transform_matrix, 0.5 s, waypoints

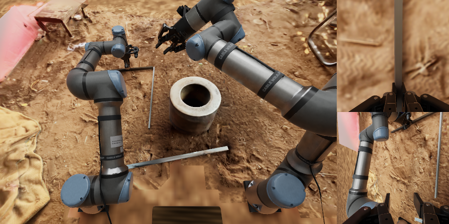R 543 73 442, 1 71 -71, 0 -71 -71, 44. L 852 343 21, 0 1 -100, -99 -12 0, 11. Camera -91 35 941, 52 1 -85, 0 -100 -1
right matrix: 1.000 0.002 0.011 0.543 -0.006 -0.706 0.709 0.073 0.009 -0.709 -0.706 0.442; gripper: 0.044
left matrix: 0.122 -0.993 -0.004 0.852 -0.993 -0.122 0.005 0.343 -0.005 0.003 -1.000 0.021; gripper: 0.011

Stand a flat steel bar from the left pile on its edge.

left matrix: 0.120 -0.993 -0.005 0.853 -0.993 -0.121 0.005 0.343 -0.005 0.005 -1.000 0.018; gripper: 0.000
